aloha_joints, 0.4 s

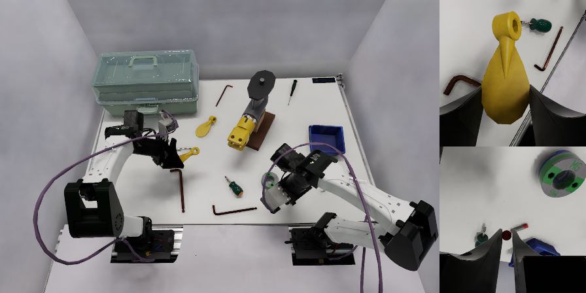R joints 43 63 49 -71 -1 -82, 148 -211 112, 6 6 -100, 82 57 9, 11. L joints 0 80 56 -52 51 33, 240 185 142, 16 -77 -61, -68 -53 50, 52. Camera -167 25 946, 50 2 -87, -1 -100 -2
[0.002, 1.390, 0.969, -0.910, 0.895, 0.577, 0.63, 0.745, 1.105, 0.860, -1.234, -0.011, -1.436, 0.14]

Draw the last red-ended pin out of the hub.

[0.215, 1.314, 0.835, -0.986, 0.674, 0.845, 0.14, 0.859, 1.111, 0.683, -1.152, 0.170, -1.478, 0.00]
